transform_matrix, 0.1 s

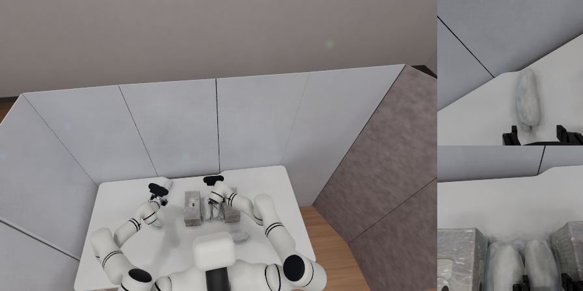R 456 -19 87, 31 0 -95, -1 -100 0, 48. L 510 295 90, 61 7 -79, -36 -86 -36, 62. Camera -115 -5 1291, 63 -4 -78, -9 -100 -2
right matrix: 0.950 -0.006 0.313 0.456 -0.006 -1.000 -0.001 -0.019 0.313 -0.001 -0.950 0.087; gripper: 0.048
left matrix: 0.700 -0.363 0.615 0.510 -0.505 -0.860 0.067 0.295 0.504 -0.357 -0.786 0.090; gripper: 0.062

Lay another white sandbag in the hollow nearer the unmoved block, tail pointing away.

right matrix: 0.951 -0.002 0.309 0.455 -0.004 -1.000 0.005 -0.017 0.309 -0.006 -0.951 0.088; gripper: 0.049
left matrix: 0.700 -0.363 0.615 0.510 -0.504 -0.861 0.066 0.295 0.506 -0.356 -0.786 0.090
